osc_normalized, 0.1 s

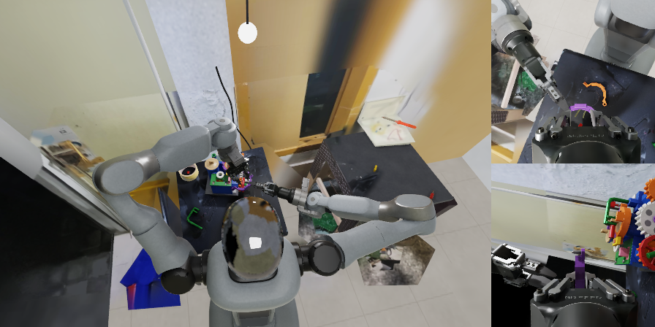R 369 -34 238, 41 91 0, 18 -8 -98, 16. L 352 -2 286, -12 -24 -96, -48 86 -15, 33. Camera -173 16 1247, 54 -3 -84, -8 -100 -2

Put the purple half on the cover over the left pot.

[0.000, 0.000, 0.000, 0.000, 0.000, 0.000, 1.00, 0.001, -0.007, -0.021, 0.000, 0.000, 0.000, 0.34]
